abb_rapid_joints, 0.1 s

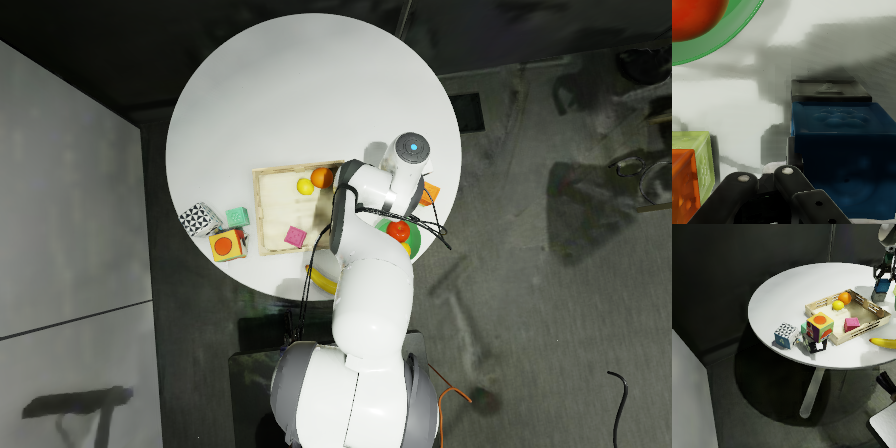R joints -13 46 -9 -91 9 136 8, 652 -242 98, -1 1 -100, 55 83 0, 53. Camera 465 -69 1020, 10 -2 -100, -11 -99 1
MoveAbsJ [-12.9,46.4,-8.7,-90.8,9.1,136.0,8.4], vmax, fine, tool0;
g_MoveTo 52.5;

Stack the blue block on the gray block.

MoveAbsJ [-13.0,47.7,-8.5,-90.8,9.3,138.1,8.2], vmax, fine, tool0;
g_MoveTo 12.6;
